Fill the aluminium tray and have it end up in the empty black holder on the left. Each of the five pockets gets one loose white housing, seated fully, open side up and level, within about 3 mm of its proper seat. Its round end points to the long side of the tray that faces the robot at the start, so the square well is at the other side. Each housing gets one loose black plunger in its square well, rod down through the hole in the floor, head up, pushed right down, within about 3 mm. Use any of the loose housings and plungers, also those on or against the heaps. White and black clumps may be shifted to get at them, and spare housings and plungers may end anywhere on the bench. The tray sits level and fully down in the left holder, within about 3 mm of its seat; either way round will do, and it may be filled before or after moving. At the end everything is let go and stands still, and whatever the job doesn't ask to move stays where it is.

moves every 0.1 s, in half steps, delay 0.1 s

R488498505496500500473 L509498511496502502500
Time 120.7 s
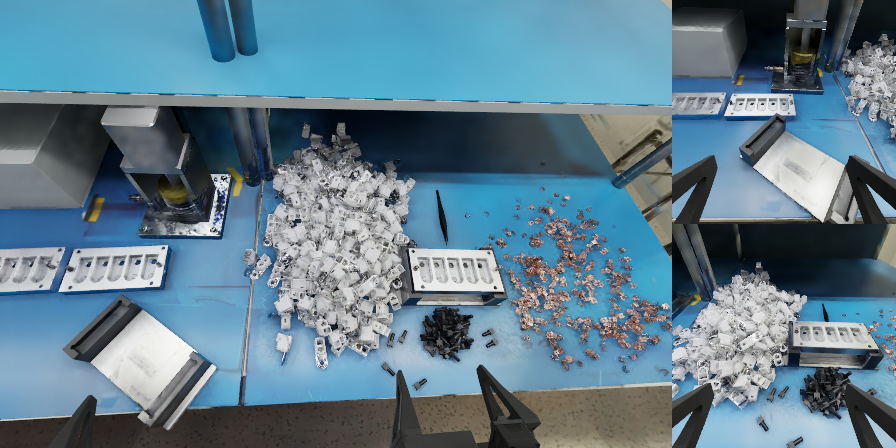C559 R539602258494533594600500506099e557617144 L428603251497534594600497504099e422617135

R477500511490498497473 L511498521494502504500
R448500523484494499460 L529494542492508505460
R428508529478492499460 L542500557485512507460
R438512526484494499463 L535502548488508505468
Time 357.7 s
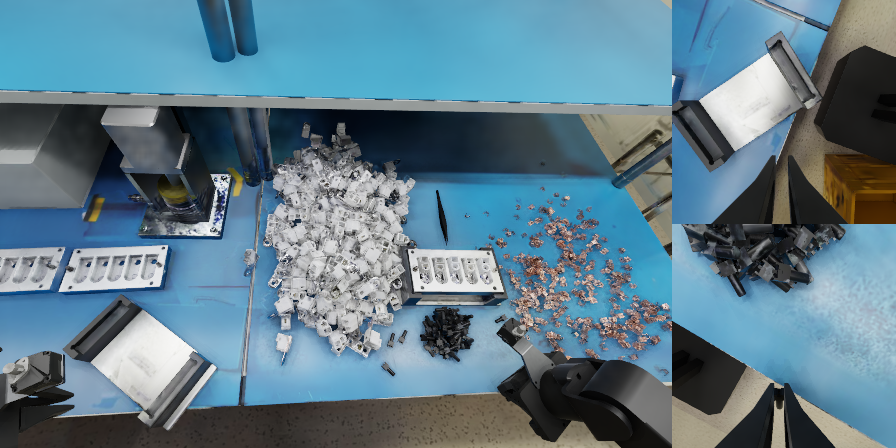C559 R578636254484598509589510545007e613566180 L432608250531594513540500409009e366553186

R483478515514506503500
R484472529524506502500
R487464541530510500500
R485458545532512500500
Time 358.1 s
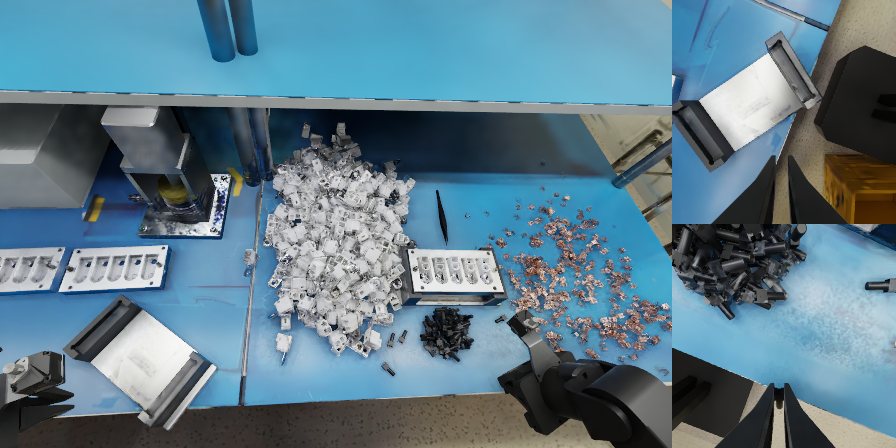C559 R576632260486596523592504539007e613568178 L432608250531594513540500409009e366553186

R481458547534512502500
R479458547536510502500
R481460545536510502500
R483460545536512504500
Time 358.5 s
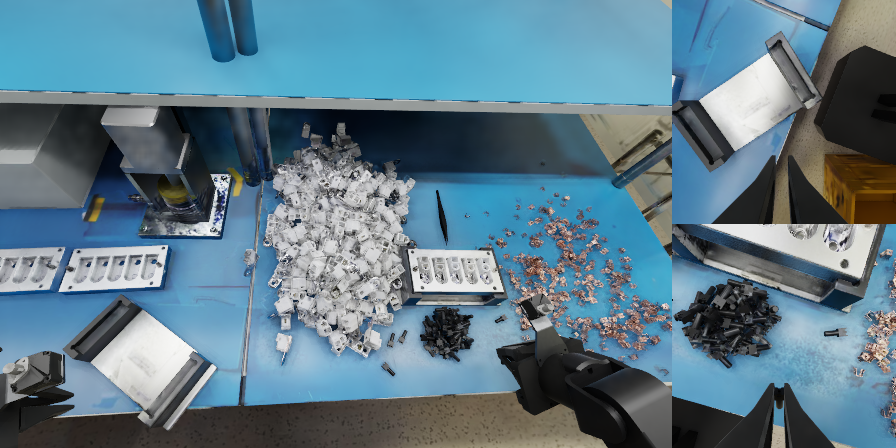C559 R574625270489588547595496530007e612571177 L432608250531594513540500409009e366553186

R483462545534512504500
R483462547534510504500
R483460547536510506500
R487462547536512506500
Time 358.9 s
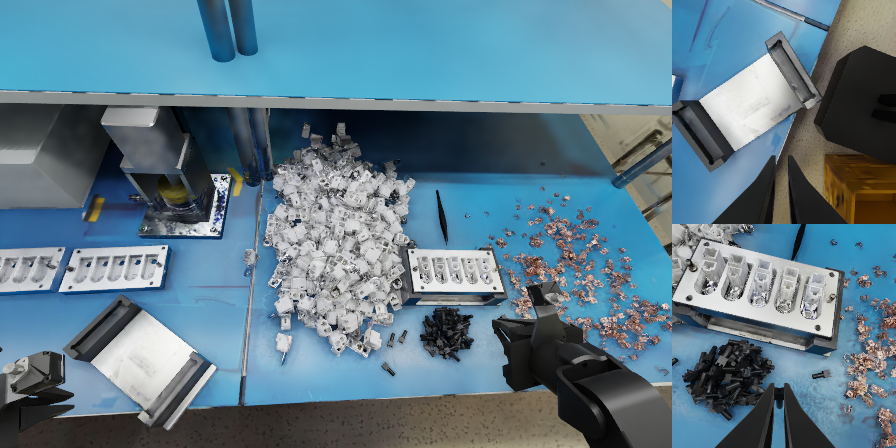C559 R572619280492573568598493520007e609575178 L432608250531594513540500409009e366553186

R489466545534510506500
R489468547534510508500
R499470548534512508500
R507478549532514508500
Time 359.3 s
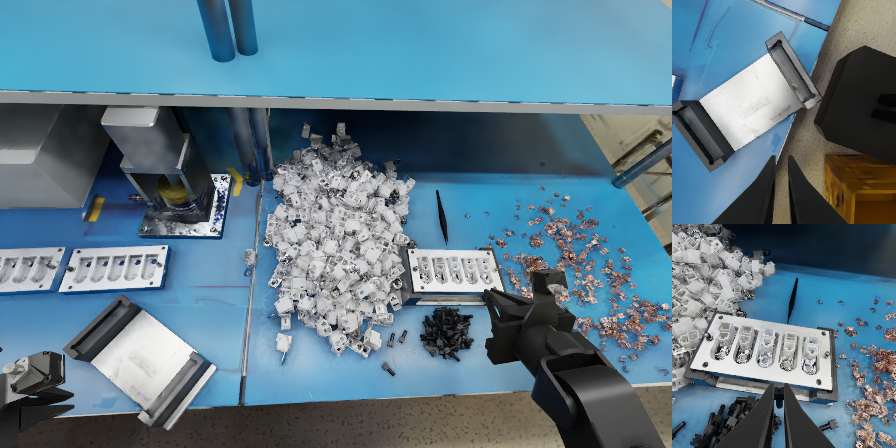C559 R567612289492553585599494513007e603581180 L432608250531594513540500409009e366553186

R509480551532514508500
R509482553532512508500
R510480553528512506500
R516484537518510505500e469520514
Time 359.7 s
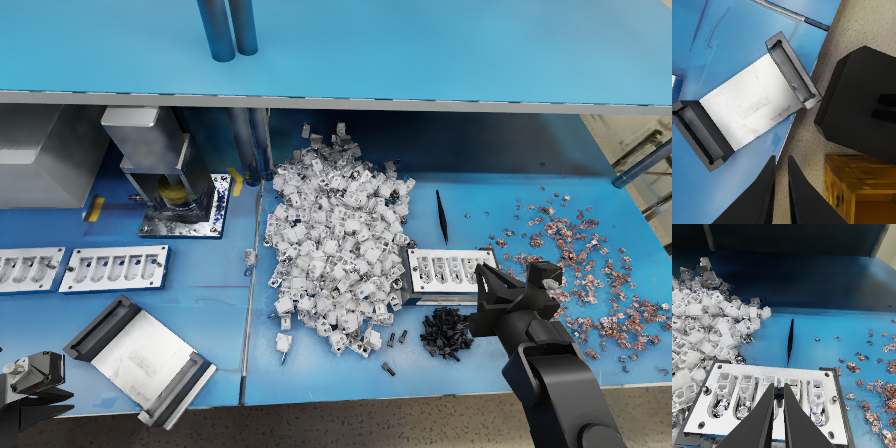C559 R564609299495532595600497506007e597587182 L432608250531594513540500409009e366553186

R514490531512508503500e473518512
R516496529512508503500
R512500529510506503500
R516498525508506503500
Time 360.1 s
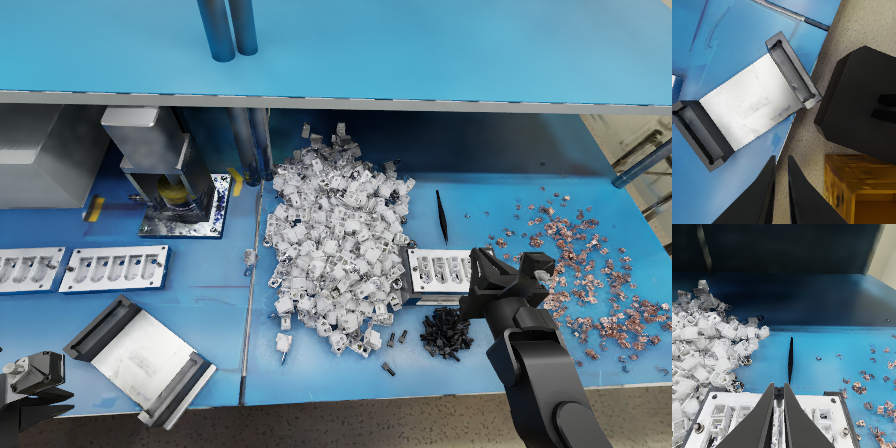C559 R563609304496524597600499504007e592589185 L432608250531594513540500409009e366553186

R517500517506506500500
R513504513502506500500
R509506511
R509502511
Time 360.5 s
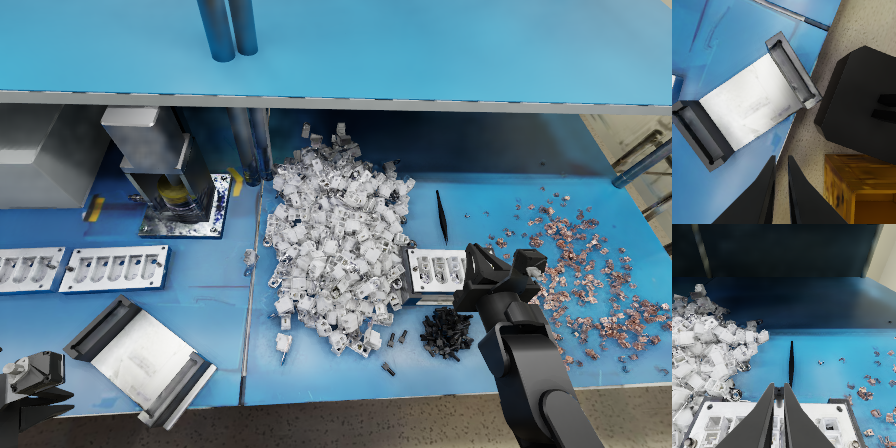C559 R563610306497523597600500503007e590590187 L432608250531594513540500409009e366553186

R510500507
R510502503
R510500503
R510498503
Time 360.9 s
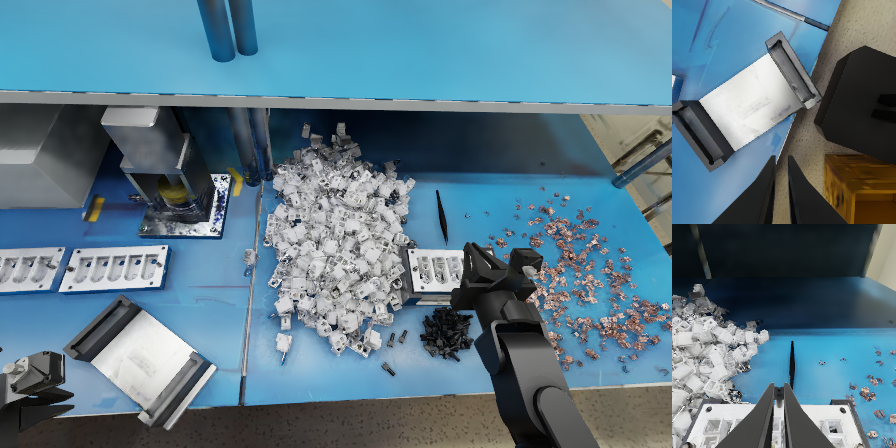C559 R563611306497522597600500503007e589590187 L432608250531594513540500409009e366553186

R512498503
R512498503
R512498503
R510498503
R508496503
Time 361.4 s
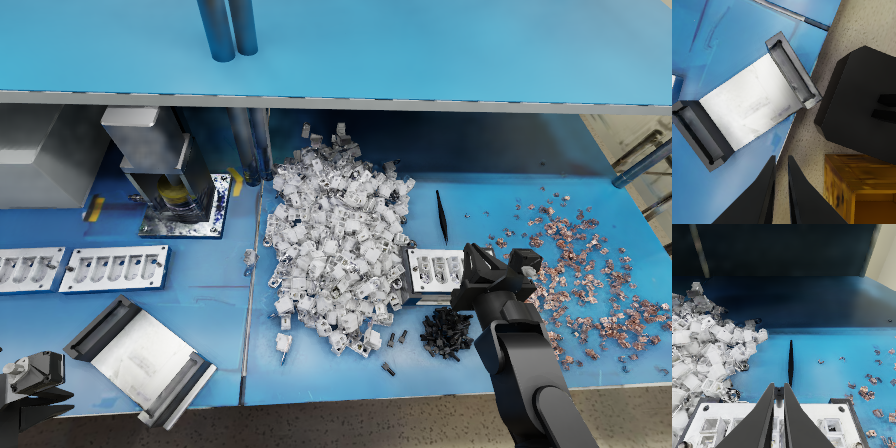C559 R564611306498523597600500502007e589590187 L432608250531594513540500409009e366553186

R504496502
R502496500
R500498500
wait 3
R498502498
R498506498
R494512496
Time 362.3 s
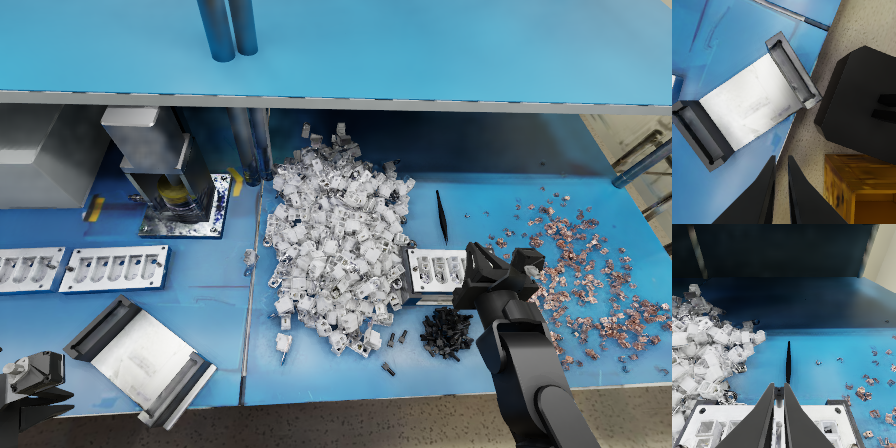C559 R564611307499522598600500501007e589591187 L432608250531594513540500409009e366553186

R494518494
R494522494
R497526492
R499526490
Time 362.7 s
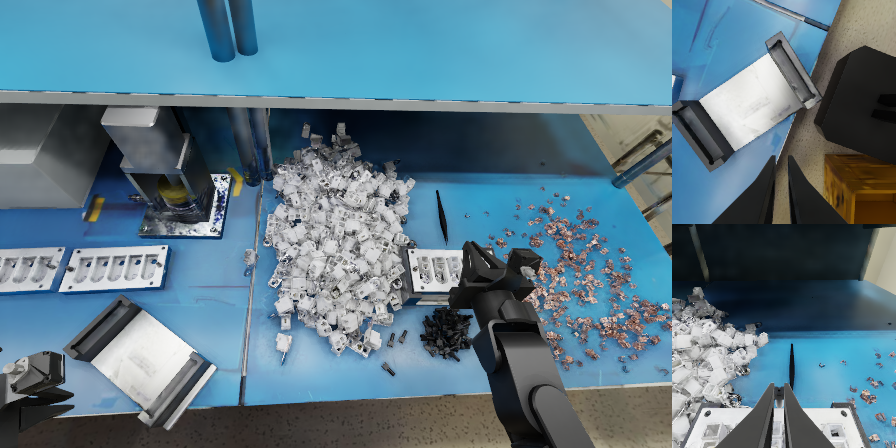C559 R563611307498520598600500502007e588591187 L432608250531594513540500409009e366553186

R497526490
R497522492
R498520494
R501518492
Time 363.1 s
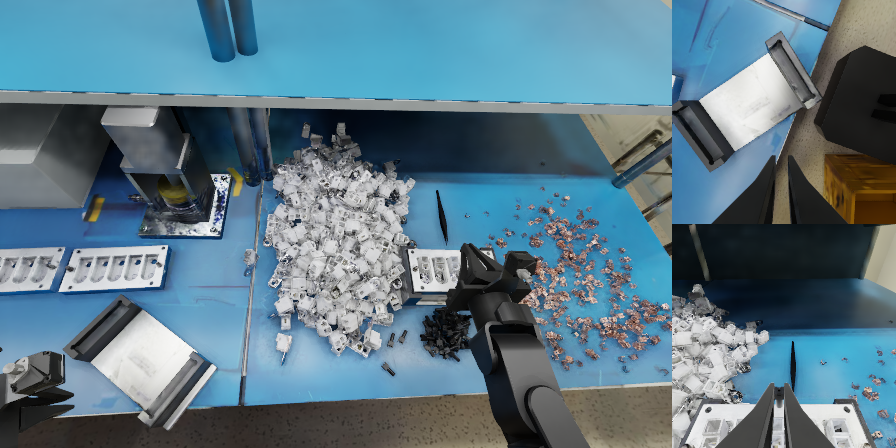C559 R562612306498521598600500502007e587592187 L432608250531594513540500409009e366553186

R501516492
R499516492
R498516494
R498512494
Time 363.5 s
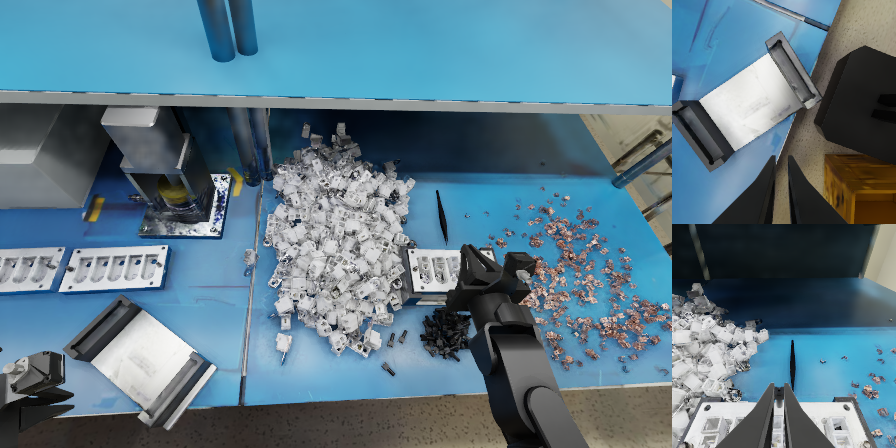C559 R563613306499521598600500501007e587592187 L432608250531594513540500409009e366553186

R500506498
R500504498
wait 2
R498504498
R498504498
R496508498
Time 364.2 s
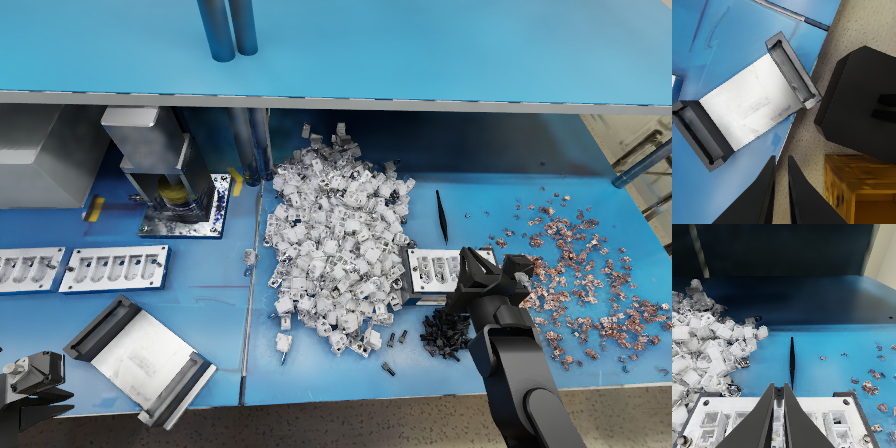C559 R563614306499522598600500501007e587592187 L432608250531594513540500409009e366553186

R494510498
R494512498
R492514497
R492516499
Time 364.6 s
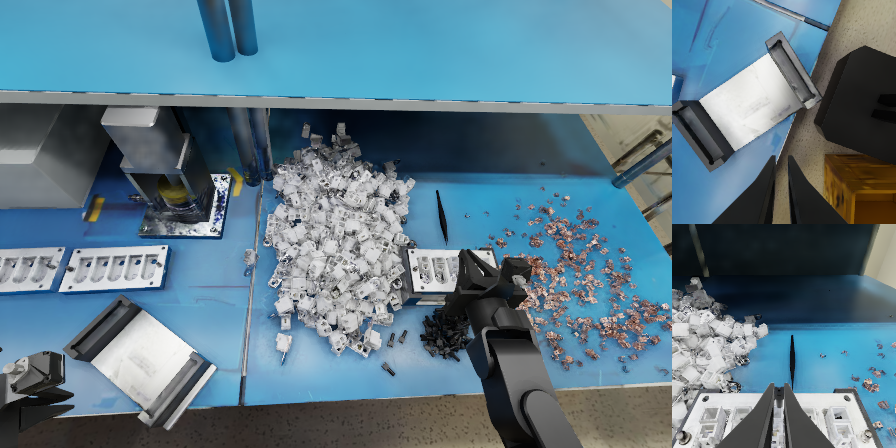C559 R562616305499522598600500501007e587592186 L432608250531594513540500409009e366553186

R492516499
R494518500
R494516500
R496516500
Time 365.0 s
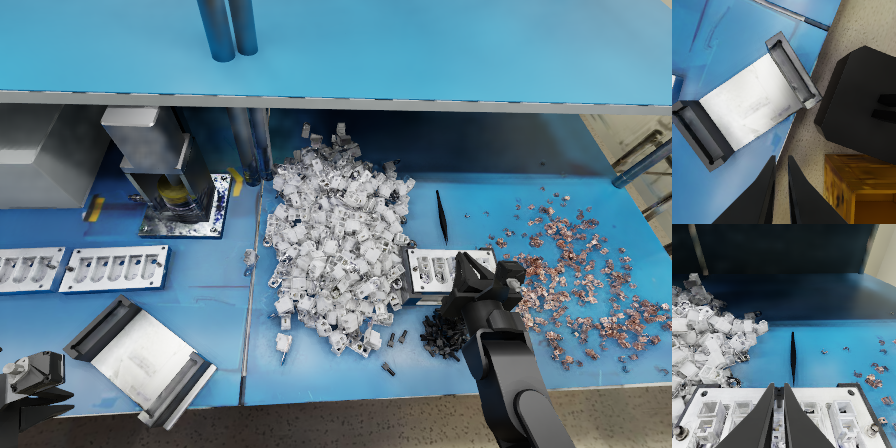C559 R562618305499522598600500501007e586593186 L432608250531594513540500409009e366553186

R496514500
R496510500
R494508500
R494504500
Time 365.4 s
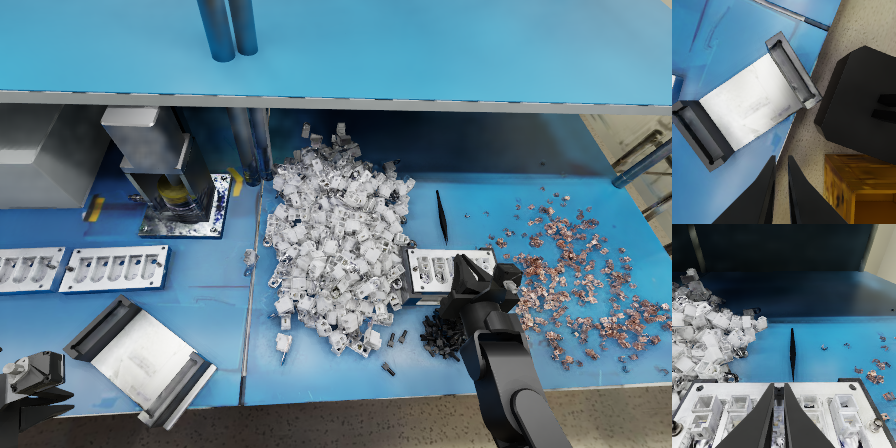C559 R562620305499522598600500501007e586593187 L432608250531594513540500409009e366553186

R494504500
R494504500502498500516
R496502500502498500516
R498504500498500500510
